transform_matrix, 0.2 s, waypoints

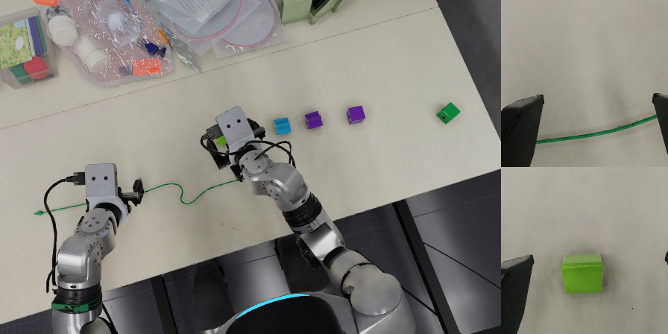R 385 -22 62, 76 16 -63, 20 -98 -1, 76. L 341 207 70, 65 -16 -74, -25 -97 0, 62. Camera 126 11 857, 21 -7 -97, -29 -96 0
right matrix: 0.619 0.196 0.760 0.385 0.115 -0.981 0.159 -0.022 0.777 -0.011 -0.630 0.062; gripper: 0.076
left matrix: 0.717 -0.247 0.652 0.341 -0.185 -0.969 -0.163 0.207 0.672 -0.003 -0.741 0.070; gripper: 0.062

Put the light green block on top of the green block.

right matrix: 0.599 0.218 0.770 0.385 0.133 -0.976 0.173 -0.012 0.789 -0.001 -0.614 0.068; gripper: 0.075
left matrix: 0.701 -0.225 0.677 0.347 -0.164 -0.974 -0.153 0.214 0.694 -0.004 -0.720 0.077; gripper: 0.063
